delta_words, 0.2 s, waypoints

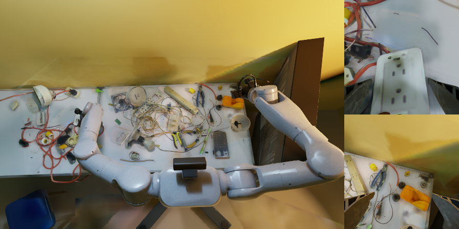R 335 1017 463, -17 82 54, 96 1 28, 82. L -595 1302 384, -59 81 3, 27 17 95, 81. Camera 1341, -1 95 31, 100 2 0

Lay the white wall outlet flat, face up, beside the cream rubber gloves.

L left 2 down 2 near 7 tipaway 0 open 1
